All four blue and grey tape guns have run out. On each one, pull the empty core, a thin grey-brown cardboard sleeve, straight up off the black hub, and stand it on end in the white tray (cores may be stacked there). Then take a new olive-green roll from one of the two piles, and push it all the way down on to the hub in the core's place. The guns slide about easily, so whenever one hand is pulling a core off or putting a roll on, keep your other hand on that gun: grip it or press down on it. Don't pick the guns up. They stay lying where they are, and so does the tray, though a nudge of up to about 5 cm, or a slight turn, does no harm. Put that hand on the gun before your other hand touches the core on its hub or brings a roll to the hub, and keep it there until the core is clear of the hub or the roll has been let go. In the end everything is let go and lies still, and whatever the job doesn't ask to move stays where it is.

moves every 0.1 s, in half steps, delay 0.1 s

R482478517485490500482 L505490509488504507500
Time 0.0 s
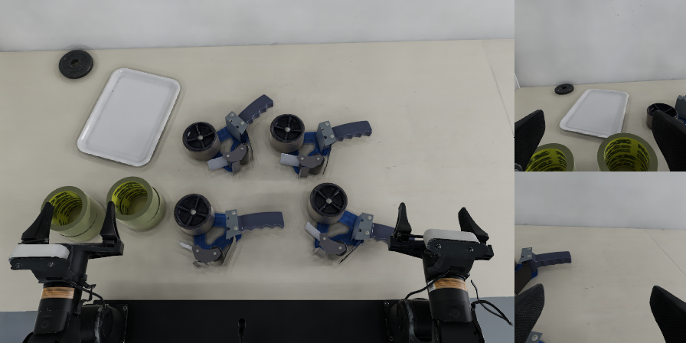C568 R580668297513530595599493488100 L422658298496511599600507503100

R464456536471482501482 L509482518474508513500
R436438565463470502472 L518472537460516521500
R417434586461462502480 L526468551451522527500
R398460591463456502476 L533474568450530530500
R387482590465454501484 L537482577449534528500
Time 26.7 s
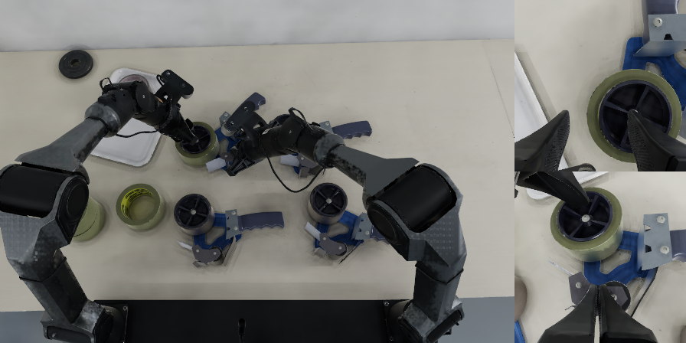C568 R487696341444579525559517579002 L457695357523593527575501434064

R505512495 L546494479502500499522
R505514495 L544504478500500500515
R505514495 L528516488502498499507
R505514495 L514524498
R505514495 L503530505
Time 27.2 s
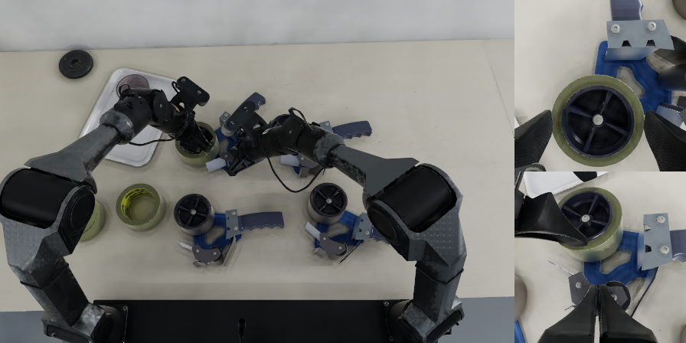C568 R487696341444579525559517579002 L464697352523594526575500433085

R505514495 L500536506
R505514495 L501528504
R505514495 L501518504
R505514495 L501512504
R505514495 L501512504
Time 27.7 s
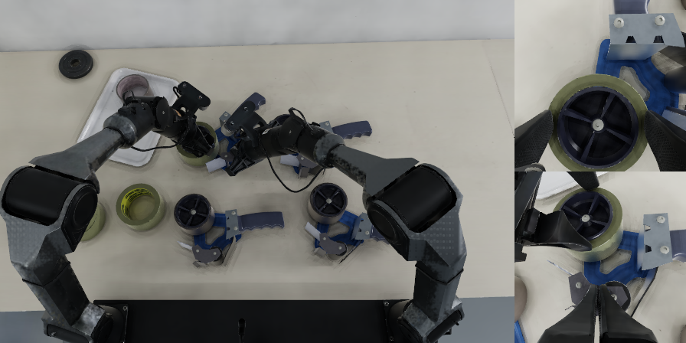C568 R487696341444579525559517579002 L464700353523593528575501434085

R505514495 L501512502
R505514495 L501512502
R505514495 L501512502
R505514495 L498510501
R505514495 L498510499
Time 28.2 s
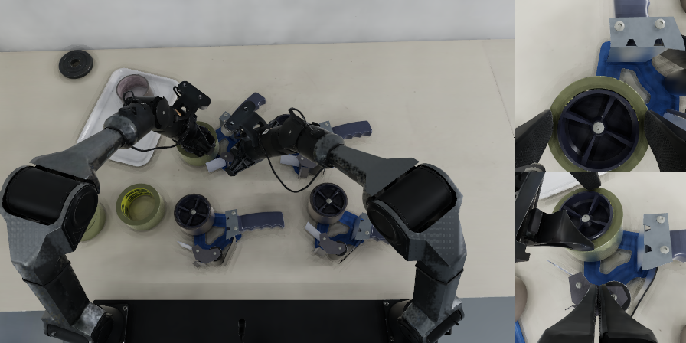C568 R487696341444579525559517579002 L465700353524593528575501434085

R505514495 L498510499
R505514495 L499480498
R505514495 L499450498
R507482496 L499454498
R508450500498500501500 L500458500
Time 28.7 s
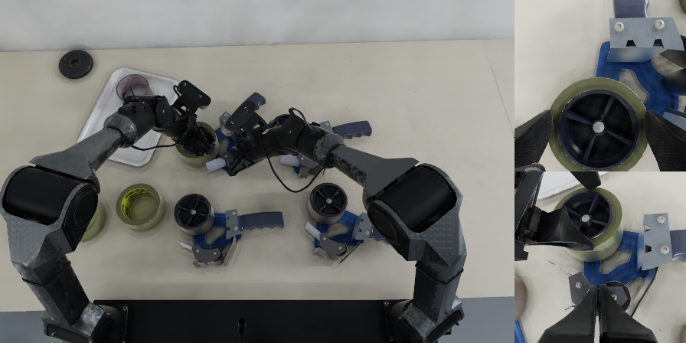C568 R487696341444579525560517578002 L464699353523594526575500434085

R553444506494500502500 L503466503
R594440518493500506500 L503470505
R626442531495500512500 L539452506507492496500
R638448536495500514500 L577434509509486494500
R639454533496500516500 L616442508510478491506
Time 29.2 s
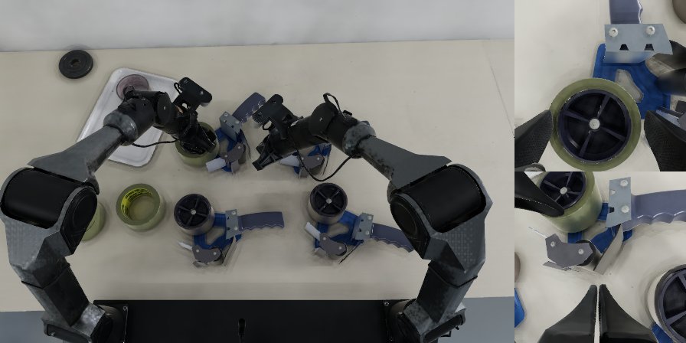C568 R508694342446582517561525575002 L469695353523593528577500436085

R639456531496500516500 L637460509510474489506
R638456529496498516500 L645476507510470491506
R636458530495498514500 L645490509510470491500
R615460529499496513500 L643490509510468491505
R599462530503496510500 L641488510510470491500
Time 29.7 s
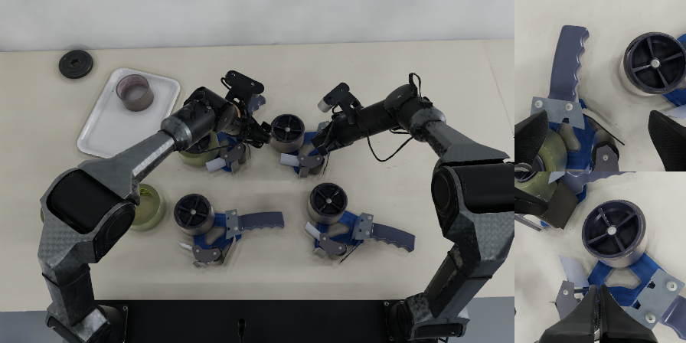C568 R538693346440579509560538570002 L500690355522589539587500451095

R556464524508496506500 L618488508509472494500
R524464520509496504500 L595490506507476496500
R503464518511496503500 L551492505504484499500
R499464519511496503500 L518492506502490499500
R499464521513498503500 L499492504
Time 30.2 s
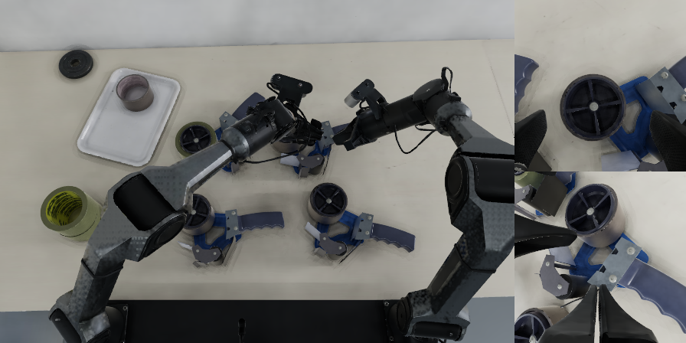C568 R545693346438578506559541570002 L519690355519587545592499462097

R499464521513498501500 L495490505
R500468516511498501500 L495490505
R499474513507500502500 L495490505
R500484506 L497492505
R499492502 L499494504
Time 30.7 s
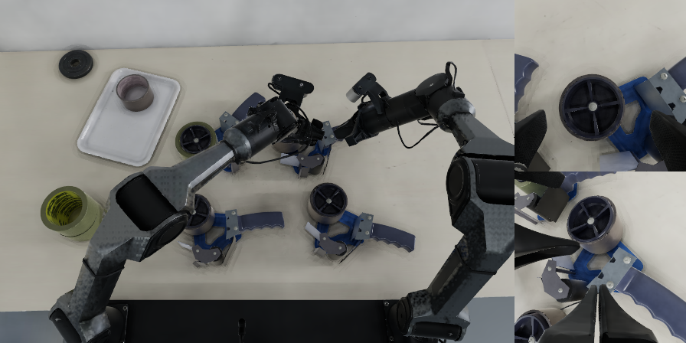C568 R545689349437577509557538573002 L519690355519587546593500463097

R499496502 L499496502
hold
hold
hold
hold
